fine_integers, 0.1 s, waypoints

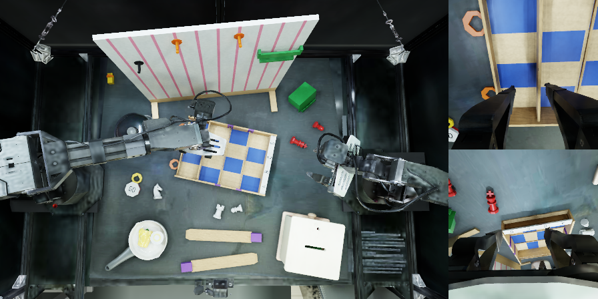R 55 -265 132, 15 54 -83, -92 37 8, 59. L 99 65 76, 1 3 -100, -20 -98 -3, 32. Camera 15 -2 855, 11 -1 -99, 0 -100 1
5453,-26539,13226,-14522,22077,5406,5860,9909,6529,7599,-30967,3177,-86,3153

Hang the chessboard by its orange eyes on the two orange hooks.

5452,-26509,13278,-14487,22099,5377,5860,9926,5536,8366,-31186,3090,-127,3040
